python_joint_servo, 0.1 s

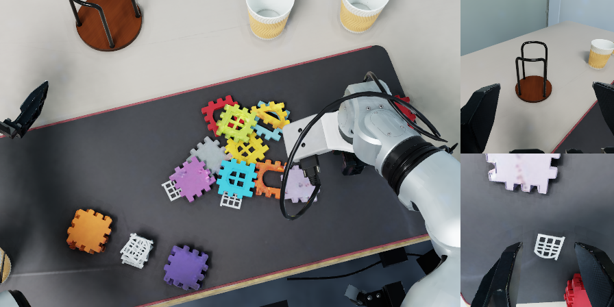R joints -89 -60 97 23 20 22 68, 322 -214 44, -2 0 -100, 100 -2 -2, 43. L joints -63 37 7 54 -14 10 -58, 460 193 185, 77 -62 -15, -63 -78 0, 82. Camera 58 1 929, 32 -6 -95, -19 -98 0
right.servo_j([-1.554, -1.049, 1.699, 0.398, 0.354, 0.382, 1.178])
right.gripper.move(0.043)
left.servo_j([-1.092, 0.646, 0.115, 0.934, -0.239, 0.180, -1.007])
left.gripper.move(0.082)

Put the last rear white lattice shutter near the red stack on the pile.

right.servo_j([-1.532, -1.056, 1.697, 0.454, 0.349, 0.322, 1.172])
right.gripper.move(0.044)
